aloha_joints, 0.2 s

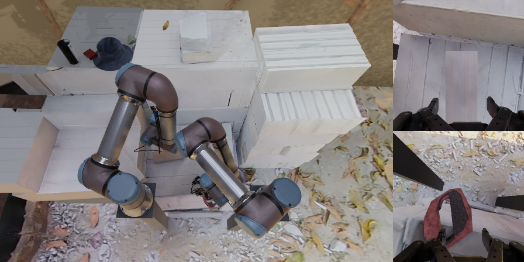R joints 129 1 128 -216 -91 25, 132 -40 97, -1 -4 -100, -25 97 -4, 67. L joints 65 -30 126 -187 -92 56, 437 246 233, -2 -4 -100, 98 18 -2, 87. Camera -199 48 1537, 49 -1 -87, 2 -100 2
[1.142, -0.515, 2.202, -3.256, -1.605, 0.972, 0.99, 2.253, 0.009, 2.226, -3.764, -1.588, 0.439, 0.77]

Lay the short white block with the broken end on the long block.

[1.139, -0.469, 2.175, -3.276, -1.605, 0.969, 1.00, 2.255, 0.053, 2.180, -3.756, -1.588, 0.390, 0.77]
